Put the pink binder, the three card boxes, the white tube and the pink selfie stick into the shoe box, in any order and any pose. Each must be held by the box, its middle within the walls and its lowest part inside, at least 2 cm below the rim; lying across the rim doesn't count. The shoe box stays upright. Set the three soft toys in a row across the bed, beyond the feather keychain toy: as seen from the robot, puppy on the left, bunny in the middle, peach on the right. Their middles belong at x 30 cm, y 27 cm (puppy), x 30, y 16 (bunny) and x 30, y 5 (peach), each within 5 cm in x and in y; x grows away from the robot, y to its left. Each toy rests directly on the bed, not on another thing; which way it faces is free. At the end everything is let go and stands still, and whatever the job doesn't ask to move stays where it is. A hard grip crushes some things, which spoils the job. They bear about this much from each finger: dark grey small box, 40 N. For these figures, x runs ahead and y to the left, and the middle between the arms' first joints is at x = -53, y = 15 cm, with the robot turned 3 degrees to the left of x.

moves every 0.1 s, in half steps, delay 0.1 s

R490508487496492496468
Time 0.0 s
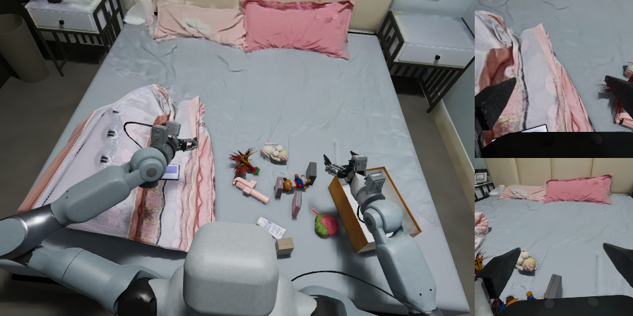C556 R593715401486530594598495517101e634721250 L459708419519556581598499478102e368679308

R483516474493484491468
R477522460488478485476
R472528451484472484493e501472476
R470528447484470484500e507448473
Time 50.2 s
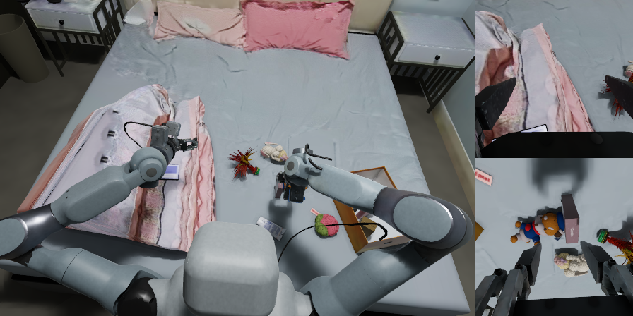C556 R554746391501591542400500503052e598631302 L459708419519556581598499478102e368679308

R482508502500494500500
R484508502
R484506504500494500500
R486504504
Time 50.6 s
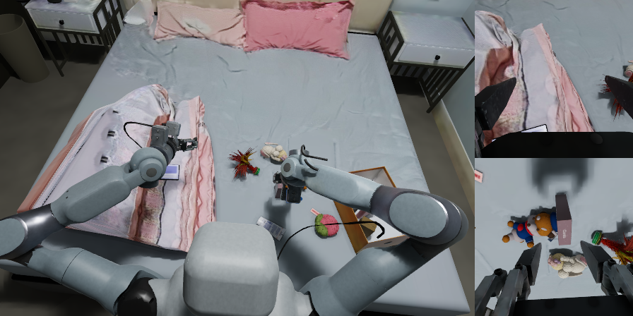C556 R551747392500591542400500500052e597632304 L459708419519556581598499478102e368679308

R490504503
R492504503
R494502501
hold
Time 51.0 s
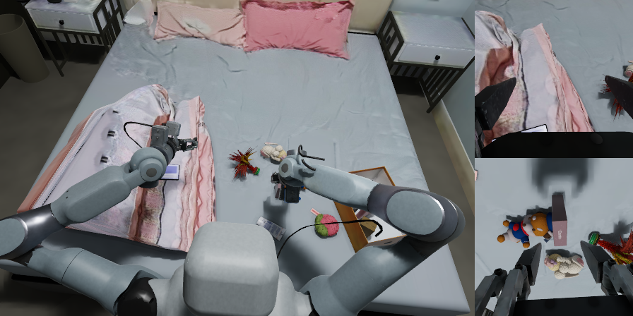C556 R549748392499591542400500498052e597632305 L459708419519556581598499478102e368679308

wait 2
R499520508500498500500
R502538516
R505532511
R505528507
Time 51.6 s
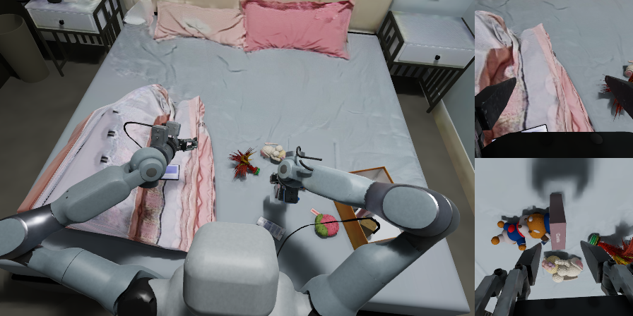C556 R549752394498591542400500497052e596633308 L459708419519556581598499478102e368679308

R503526510
R503530506
R505524506
R505518506
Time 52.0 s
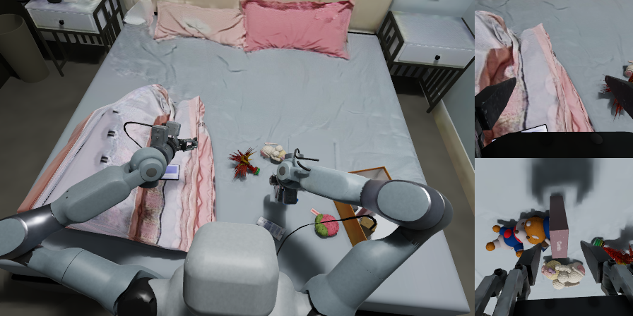C556 R549756395498591542400500497052e596635312 L459708419519556581598499478102e368679308

R505516506
R503516506
R502516504
R502514504
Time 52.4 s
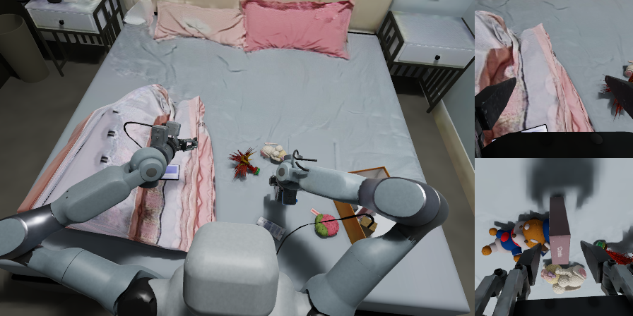C556 R549760396498591542400499497052e595636314 L459708419519556581598499478102e368679308

R504508504500500500460
R504502502500500500460
R504500502500500500460
R504500502500500500478
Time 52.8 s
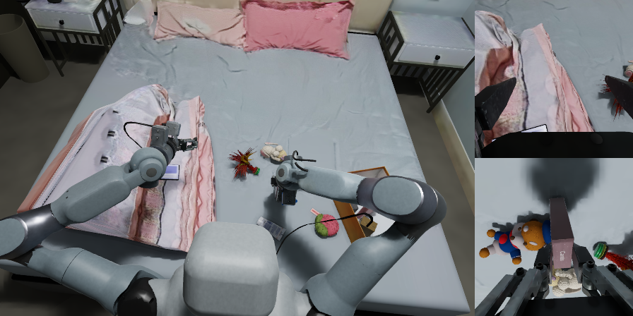C556 R549761396498591542400499497022e595637315 L459708419519556581598499478102e368679308

R504500502500500500479
R502500500500500500480
R500500500500500500480
hold
R500482500
R500466500
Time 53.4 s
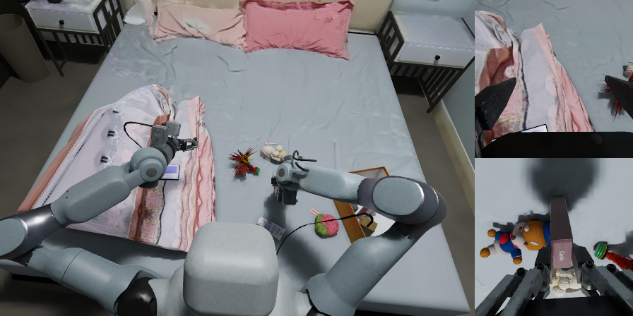C556 R549761396498591542400499497022e595637314 L459708419519556581598499478102e368679308

R500430504502506500490
R498408504502510500490
R511396509504518500490
R527400507502526500490
